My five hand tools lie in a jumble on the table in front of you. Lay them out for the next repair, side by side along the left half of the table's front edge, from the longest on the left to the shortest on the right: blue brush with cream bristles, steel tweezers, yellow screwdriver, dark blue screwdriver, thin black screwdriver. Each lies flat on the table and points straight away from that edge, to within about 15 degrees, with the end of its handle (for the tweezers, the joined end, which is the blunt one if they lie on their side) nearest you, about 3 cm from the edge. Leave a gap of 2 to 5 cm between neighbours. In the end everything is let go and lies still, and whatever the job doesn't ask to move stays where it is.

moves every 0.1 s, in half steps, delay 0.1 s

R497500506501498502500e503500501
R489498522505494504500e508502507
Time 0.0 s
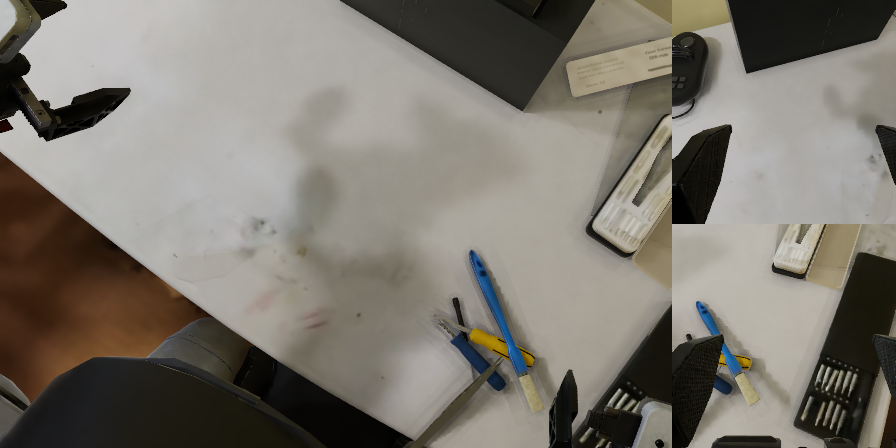C579 R554681251520562576596503472082e511646189 L454657314566558547559498420082e424644251

R476496548508488507500e517506514
R459494571514482513500e527508519
R443492587514476517500e535508526
R426490596513472520500e542508534
R409490599512466521500e546506541
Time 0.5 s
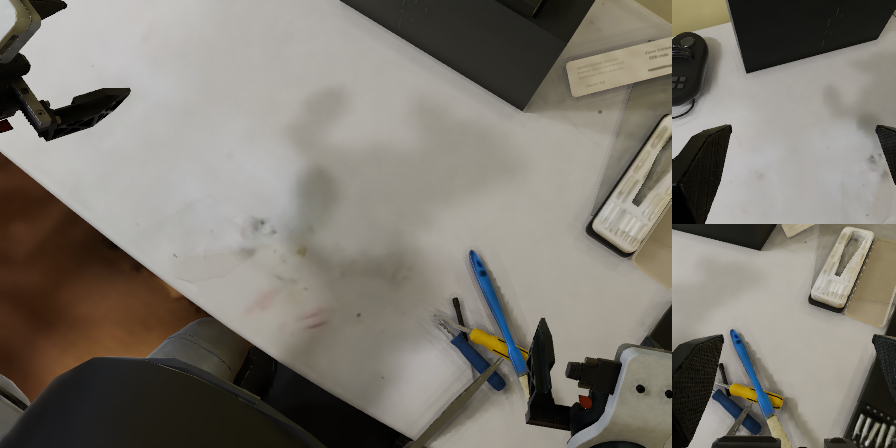C579 R547679265507556583598511484082e516648193 L454657314566558547559498420082e424644251

R394494593505460522500e550502545
R385500582498458522500e554498552
R383510565492456518500e556492556
R386520545483456514500e555486558
R398532522474458507500e555480558
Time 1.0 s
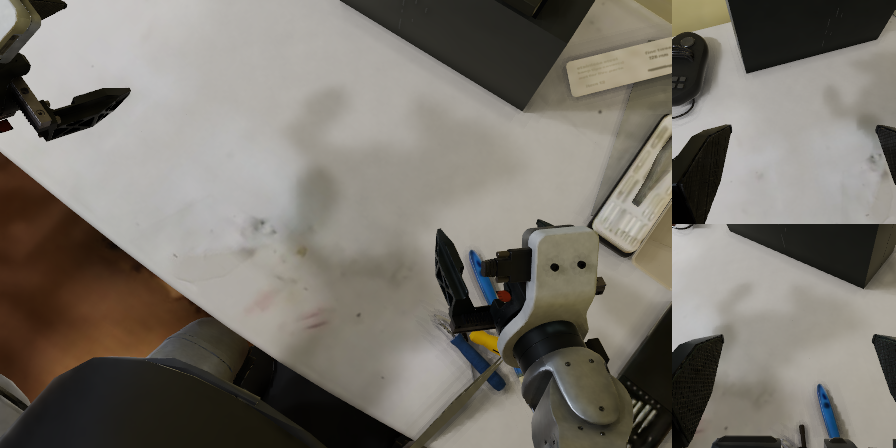C579 R526678284475554581596522515082e528647204 L454657314566558547559498420082e424644251

R417544503467462498500e553474558
R443554484463468491500e549468555
R473560472459474484500e546464554
R501562461458482478500e543460549
R526558456458488473500e540458547
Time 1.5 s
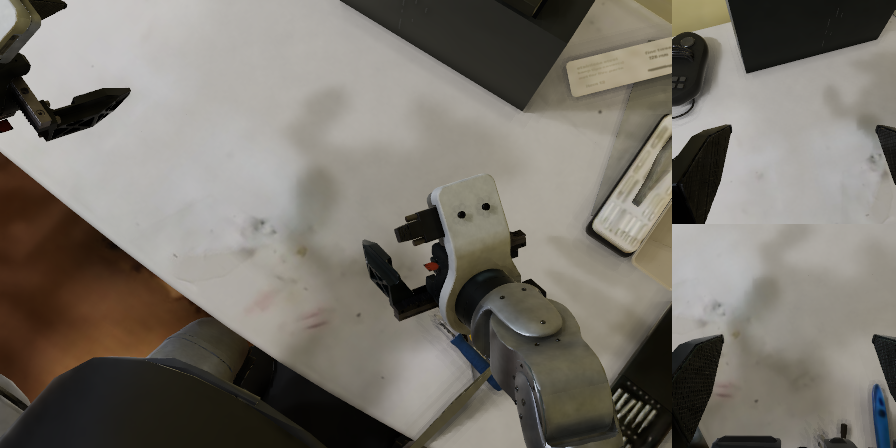C579 R513687284462573556591522534082e539641216 L454657314566558547559498420082e424644251

R550552454460494470500e534456541
R565542457464498468500e529458536
R575530463468502467500e525458532
R577520469474506469500e521462525
R573510475479508475500e516468521
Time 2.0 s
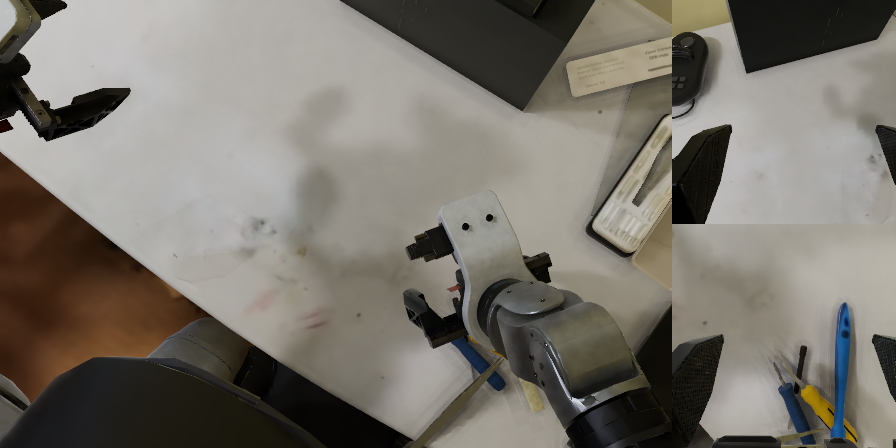C579 R524697274480593532593508535082e546632225 L454657314566558547559498420082e424644251

R559504483485508481500e512474514
R543498495492506486500e508482510
R525494504498504492500e504490507
R517492509
R514490513
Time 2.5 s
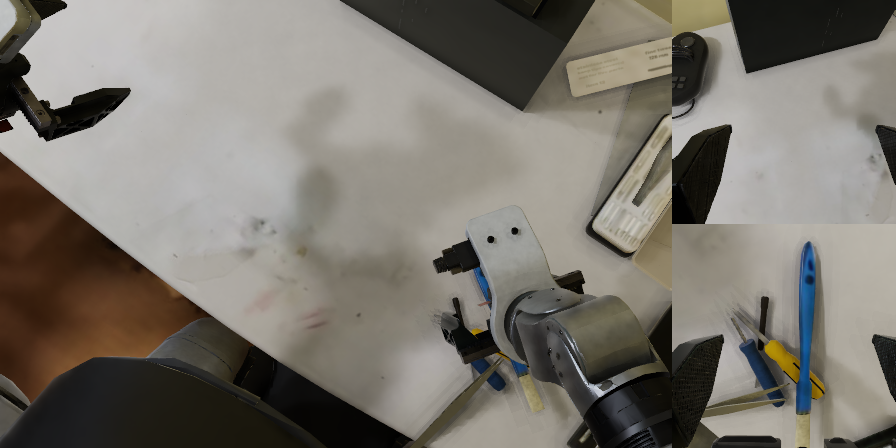C579 R532700269490597522594502533082e548628227 L454657314566558547559498420082e424644251

R515488515
R513488516
R512488514
R511488515
R511488517
R511488517
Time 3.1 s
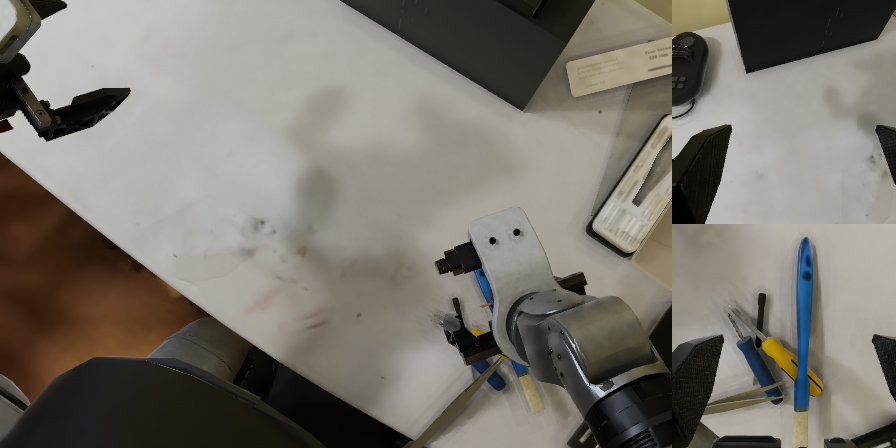C579 R533700268491597521594501533082e549628227 L454657314566558547559498420082e424644251

R510488517
R511488517503504498500
R511488517503504498500
R511488517
R510488517504504500500
R510488517506504499500
R510488517506504499500
R510488517
R509488516
R509488516
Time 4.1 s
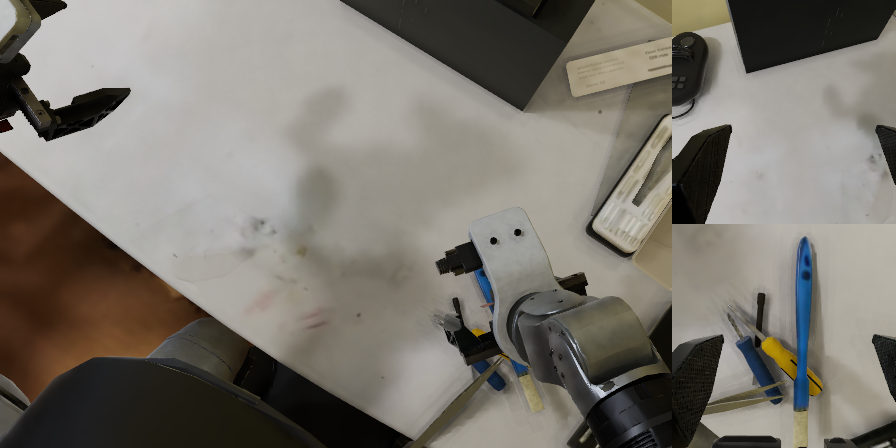C579 R533699268491597522595501532082e549628227 L454657314566558547559498420082e424644251

R509488516
R509488516
R509488516
R508490514
R504494511
R504496507
R503498505
R503498505
R503498505
R503504505500500500460
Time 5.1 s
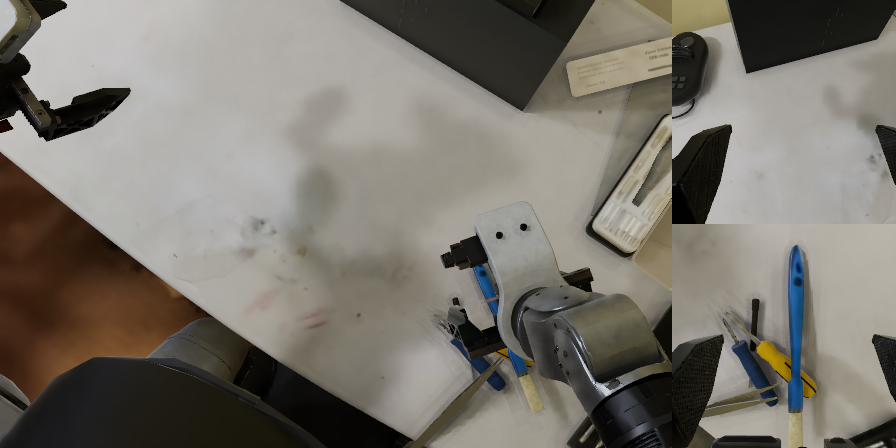C579 R534699270491597523595501531082e549628227 L454657314566558547559498420082e424644251

R505510504502500499460
R505510504501498497460
R505512504501498497479
R504516500499498498492
R505514502
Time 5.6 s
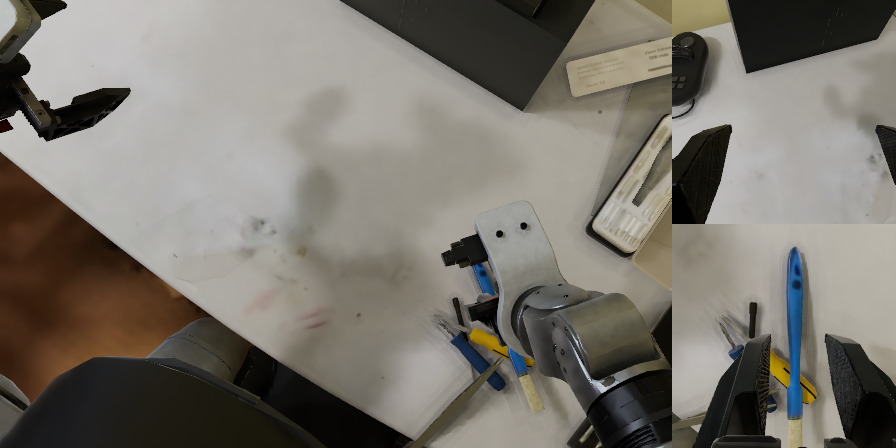C579 R534700270491597524595501531028e548628227 L454657314566558547559498420082e424644251

R504516500
R503518498
R502516499
R503516498
R503518498
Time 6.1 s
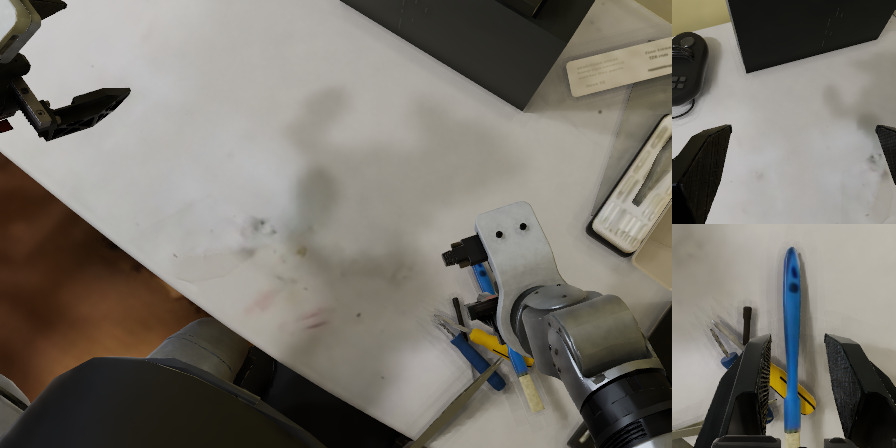C579 R534703271491597524595501531028e547630228 L454657314566558547559498420082e424644251

R503516498
R503516498
R503518498
R503516496
R504516495
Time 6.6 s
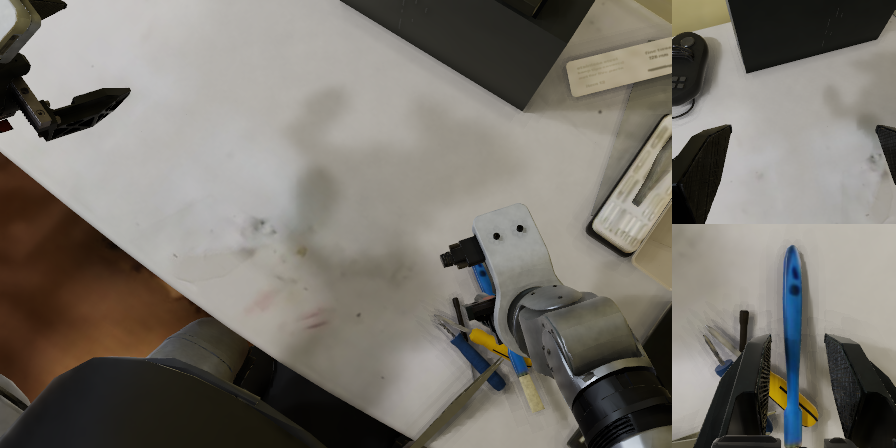C579 R534706271491597524595501531028e546631228 L454657314566558547559498420082e424644251

R503518496
R503516498
R503512498
R503510496
R501510497
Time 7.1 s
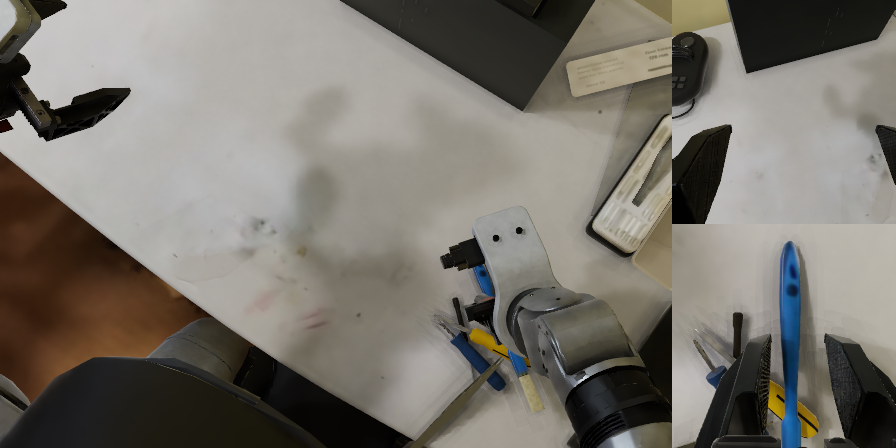C579 R534708271491597524595501531028e544632229 L454657314566558547559498420082e424644251

R503510496
R503510496
R503510496
R502510495
R503510496
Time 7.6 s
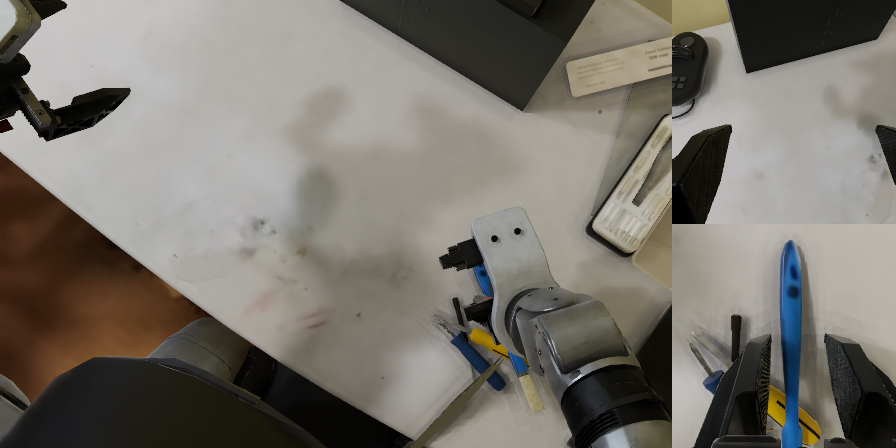C579 R534709271491597524595501531028e544633229 L454657314566558547559498420082e424644251

R501510497
R501510497
R503510496
R502510495
R502510495
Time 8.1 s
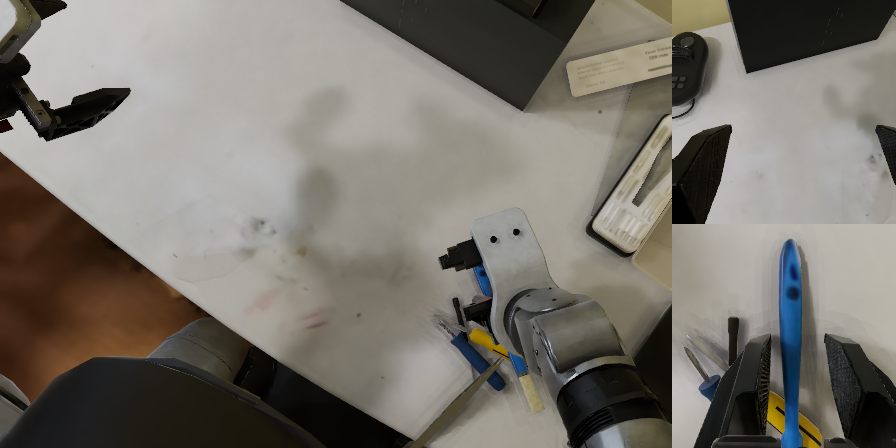C579 R534710271491597524595501531028e543633230 L454657314566558547559498420082e424644251

R500500500500500500500
R500500500
hold
hold
hold
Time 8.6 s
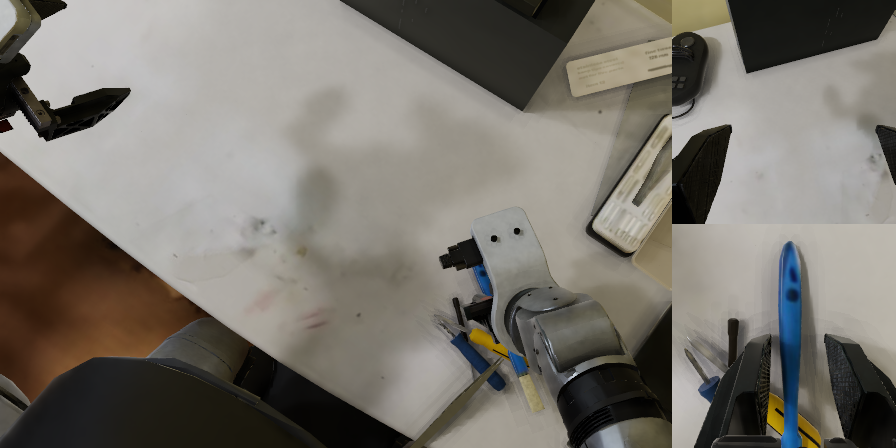C579 R534710271490596525595502531028e543633230 L454657314566558547559498420082e424644251

R499502498499500498472
R496502497499500498472
R495500496500500500487
R494500497500500500489
R492502498501500502489
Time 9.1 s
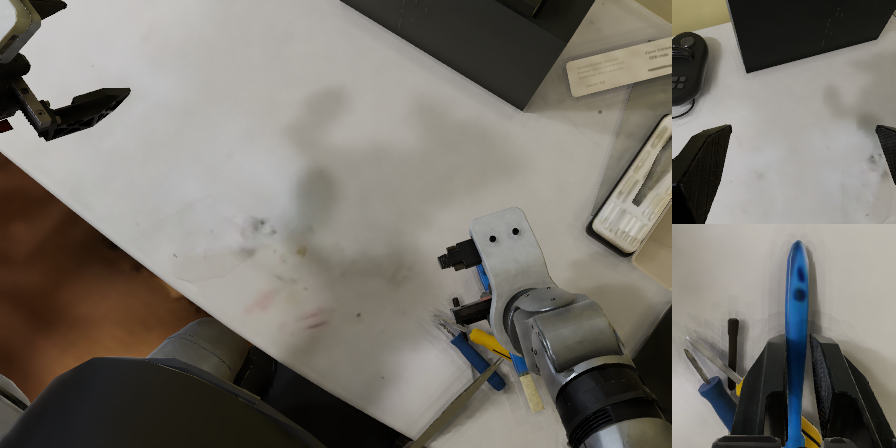C579 R534710271491596525595501531011e543633230 L454657314566558547559498420082e424644251

R496502497500500500489
R486488503500500504490
R475474509502502508490
R477442508502502508490
R489412509
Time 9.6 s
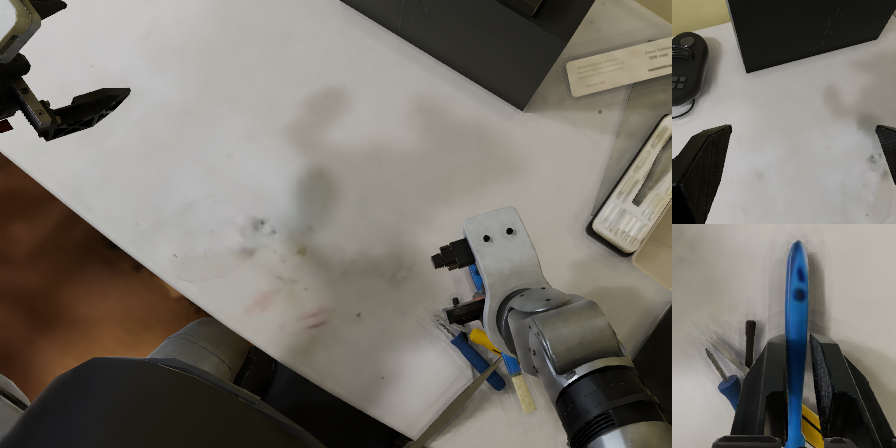C579 R532708272489596525595503530011e544633229 L454657314566558547559498420082e424644251

R495436503
R490474499499496503490
R501502497499498498490
R509506495498498497490
R510508494497498495490
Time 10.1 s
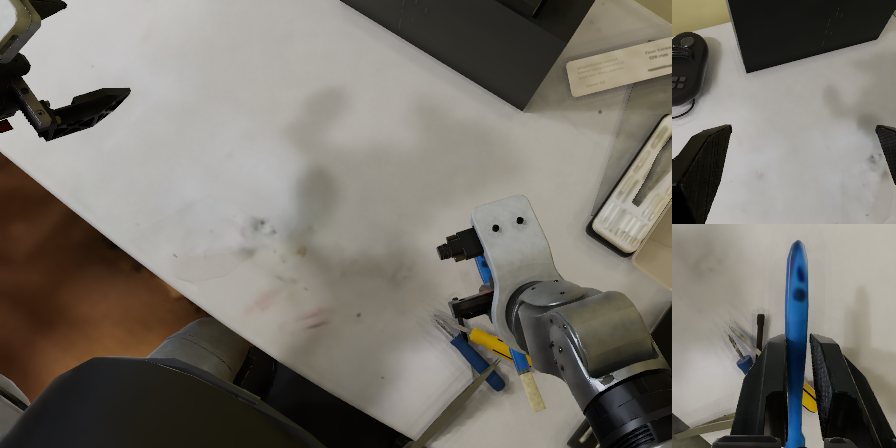C579 R532699272489596525595503530011e548629227 L454657314566558547559498420082e424644251

R509506495
R506504499
hold
hold
hold
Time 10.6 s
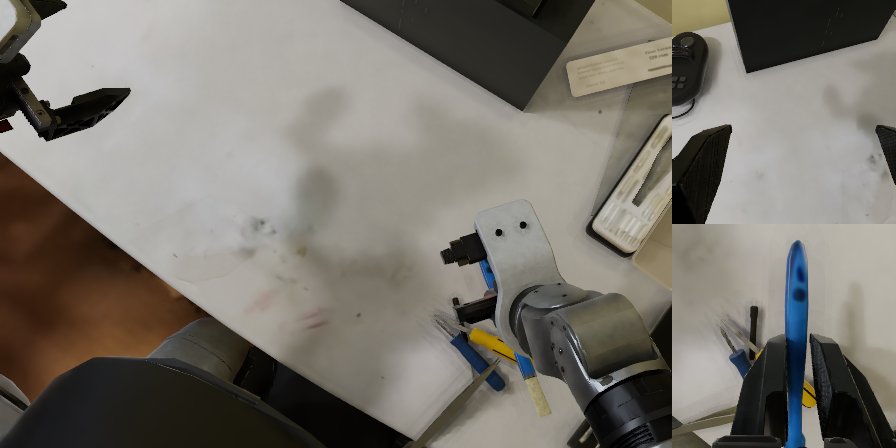C579 R533700271491597524595502530011e548629227 L454657314566558547559498420082e424644251

hold
R475500500504484500490
R450500496507470501490
R432500492508460502490
R425502489506460503490
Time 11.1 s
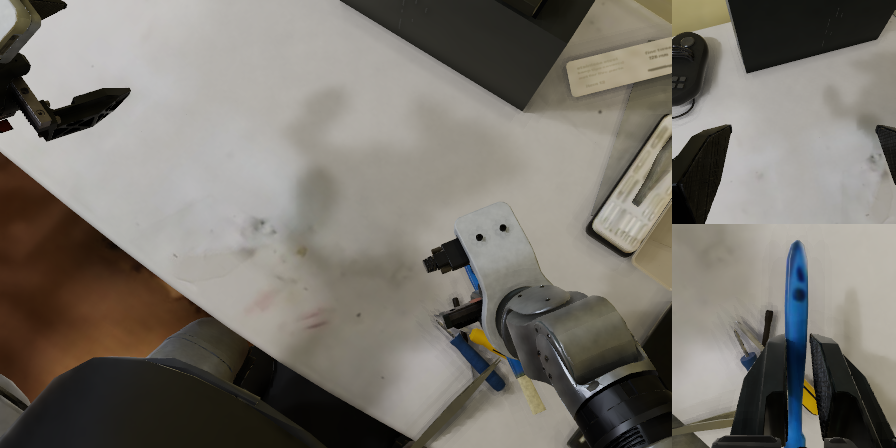C579 R529700271488596525592500540011e547629227 L454657314566558547559498420082e424644251

R426502486506460503490
R426502486507458505490
R427500488507458505490
R427500488506458506490
R426502486505458504490
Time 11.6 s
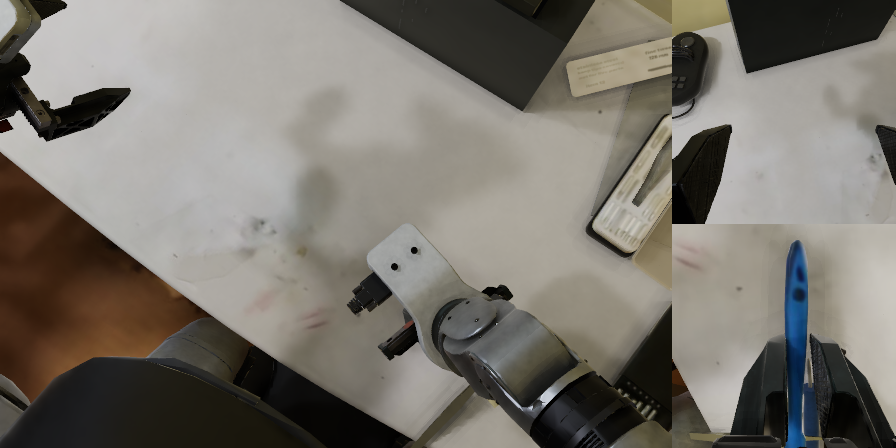C579 R513701268478594525575500566011e545631229 L454657314566558547559498420082e424644251

R428502485505458504490
R430506486505460504490
R439510486505464504490
R453510490503474505490
R471518493502482503490
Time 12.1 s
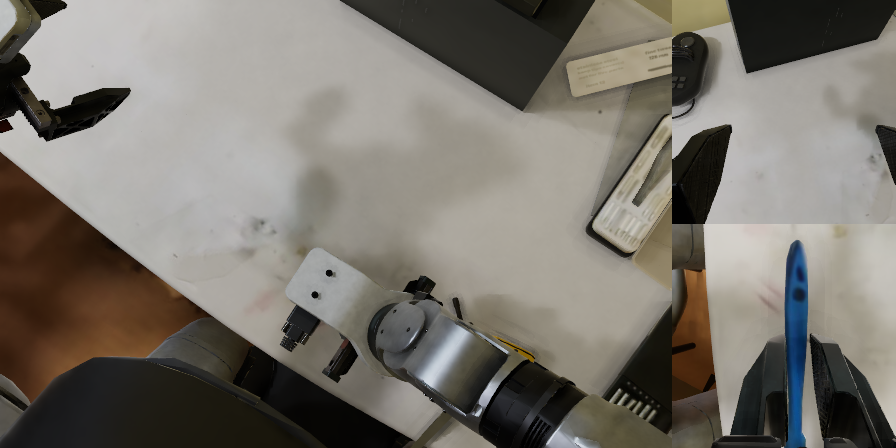C579 R499702266467592521553500585011e541632234 L454657314566558547559498420082e424644251

R484524495501488502490
R486526496500492500490
R487522493498494501490
R492518493
R494516494
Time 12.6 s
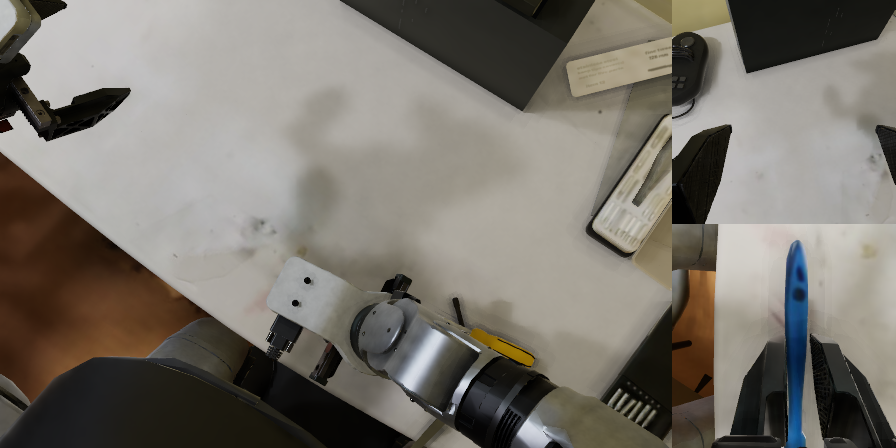C579 R495706266465592519547499588011e538634235 L454657314566558547559498420082e424644251

R496518493
R494518494
R494516494
R495510496
R494506494
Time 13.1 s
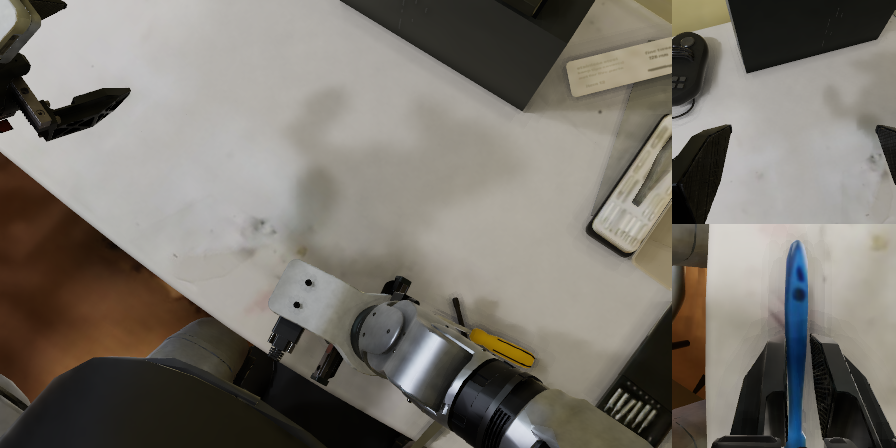C579 R496709266465592519547499588011e536636235 L454657314566558547559498420082e424644251

R494504494
R493502492
R493502492
R493502492
R493502492
R493502492
R493502492
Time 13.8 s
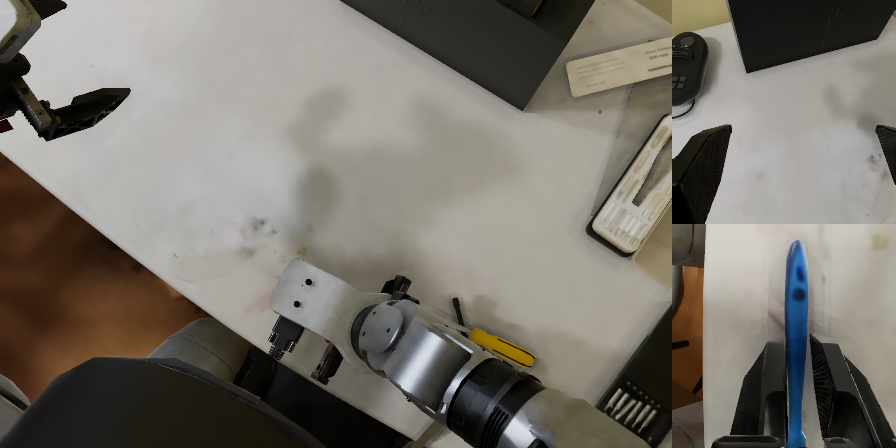C579 R496709266466592519547499588011e536636235 L454657314566558547559498420082e424644251

R494502494
R495500496
hold
hold
hold
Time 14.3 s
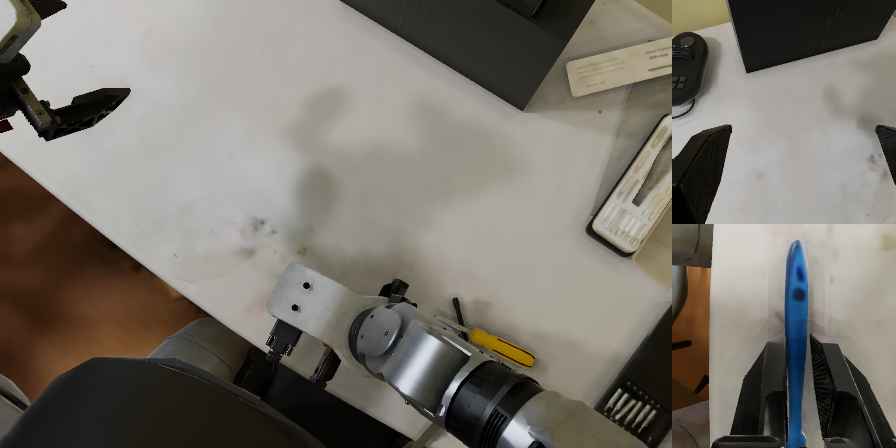C579 R495710265465592518546500589011e536636235 L454657314566558547559498420082e424644251

hold
R500502500
R500504500
R495494503502502503521
R488482507501504506521
R487468505501504506515
R496460505
R508442498498492501500
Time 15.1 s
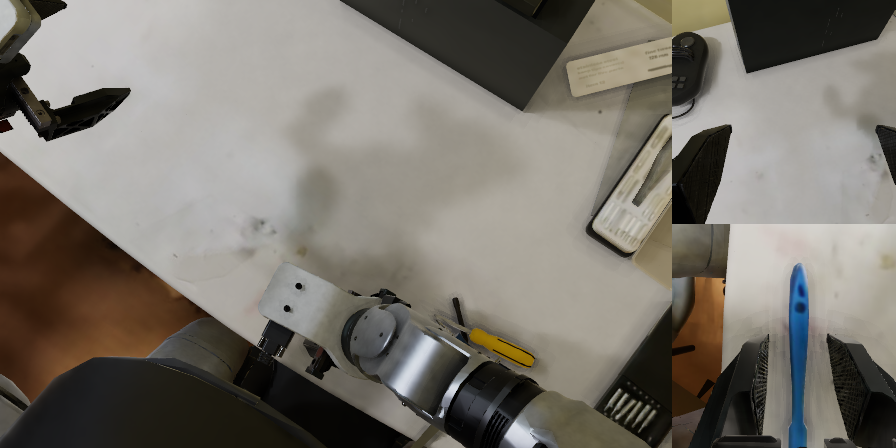C579 R493707265463591519546501589030e537635235 L454657314566558547559498420082e424644251

R515428489497480499500
R522446481497468499500
R521470472496462497500
R526488472498458497495
R534494474500456496495
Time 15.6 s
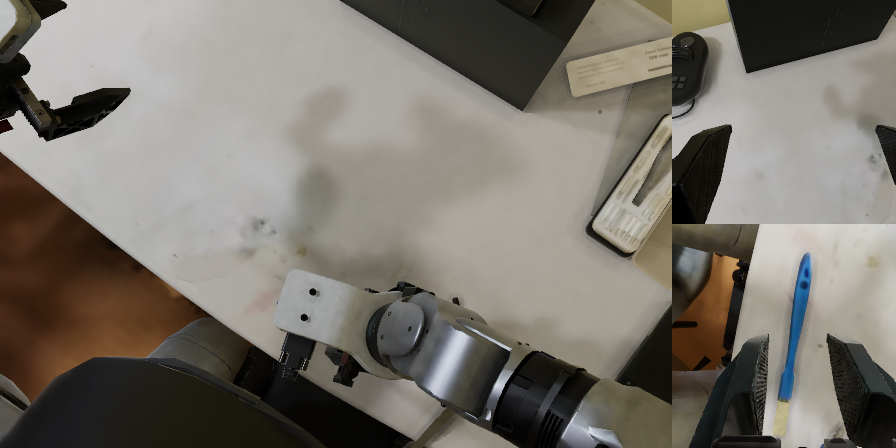C579 R498696262462592510529501596030e544627237 L454657314566558547559498420082e424644251

R534496474500456496500
R535496476502456495500
R537496477501458493500
R539496476501458493500
R537496477502458495500
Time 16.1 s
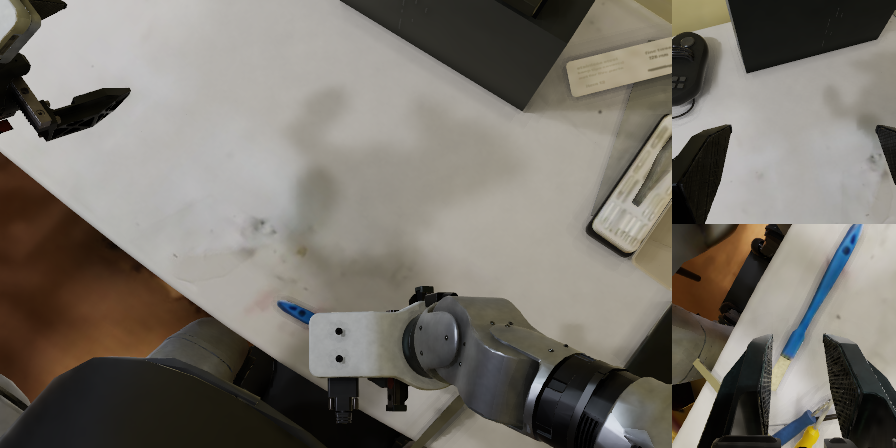C579 R505695257464593498496501600026e547620237 L454657314566558547559498420082e424644251

R540498478502458495500
R541498479503458494500
R543498478502458492500
R543496478504458491500
R544498480505458493500
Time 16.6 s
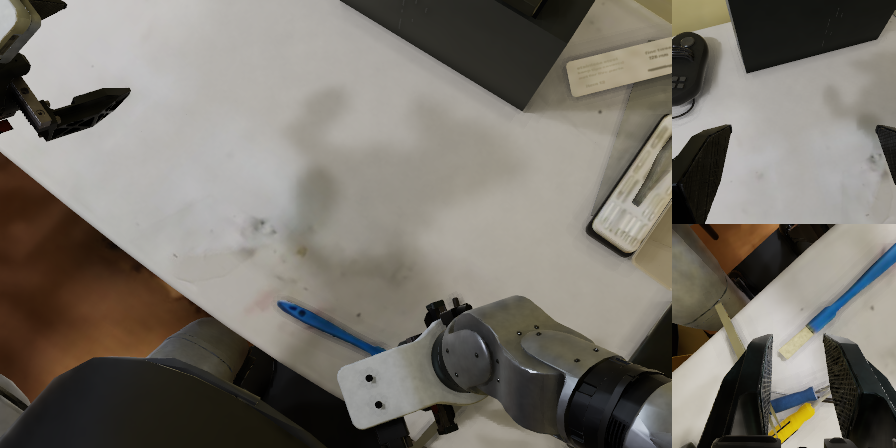C579 R513695251470595488464500593026e549616237 L454657314566558547559498420082e424644251

R546498479503458494500
R542498477503456494500
R533500486503472494500
R528508489502478495500
R525512491503480496500
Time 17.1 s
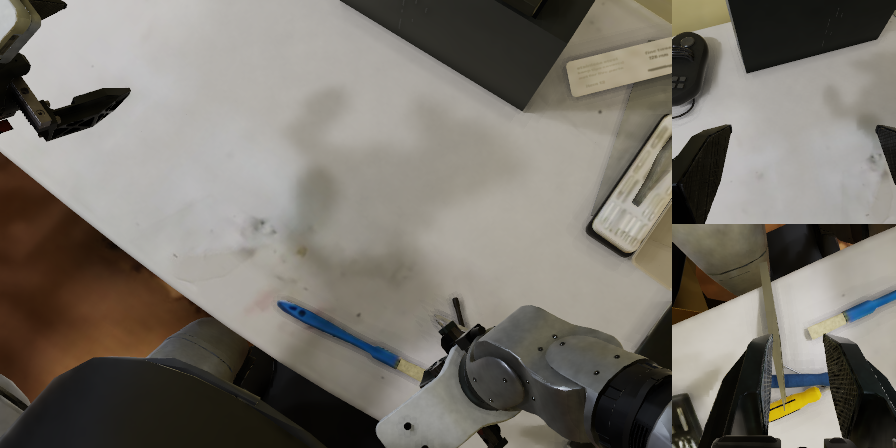C579 R520694246477596483439500579026e551613237 L454657314566558547559498420082e424644251

R528514493504480495500
R524512494503484496500
R519508496501490497500
R513510499
R510514501
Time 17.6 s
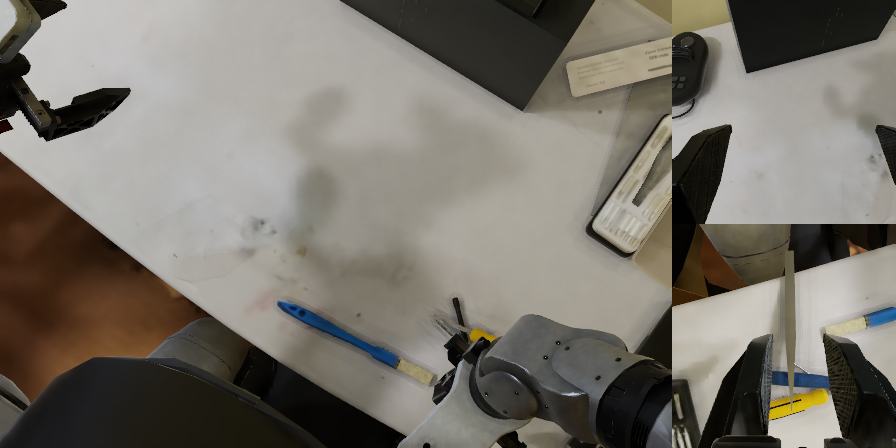C579 R523697245481596481429499571026e550613237 L454657314566558547559498420082e424644251

R508518502
R508518502
R509512504
R511506503
R511502503
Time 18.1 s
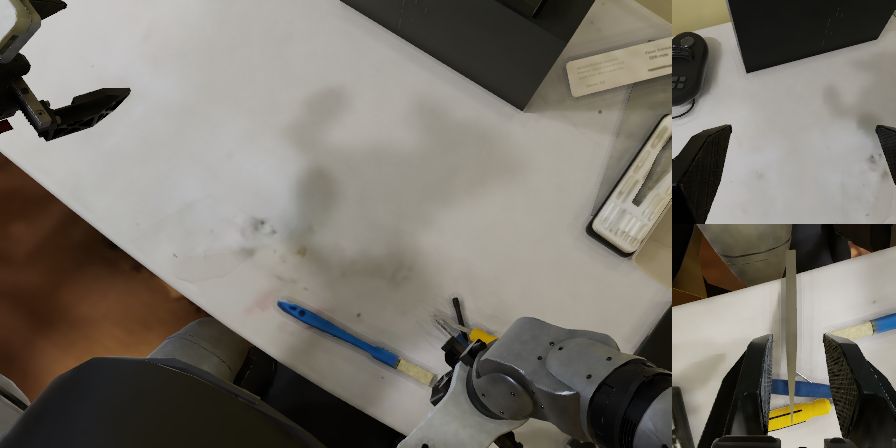C579 R523699245481596481429499570026e549615237 L454657314566558547559498420082e424644251

R508502502
R508502502
R508502502
R508502502
R508502502
R508502502
R507500501
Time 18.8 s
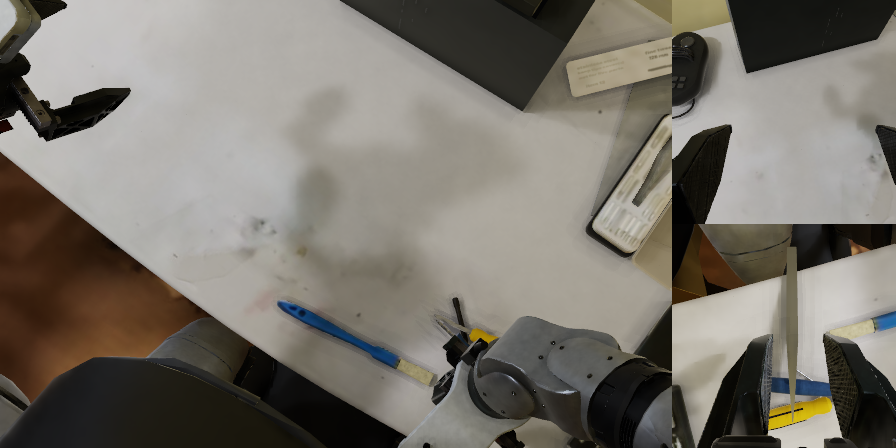C579 R523700245481596481429499570026e549615237 L454657314566558547559498420082e424644251

R505500502
hold
R504500500
hold
R504500500
R504500500
R504500500
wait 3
L503500501e501500502
L512500500500504500500e502500503
L526500502501508497500e502500508
L542500502503514496500e505500513
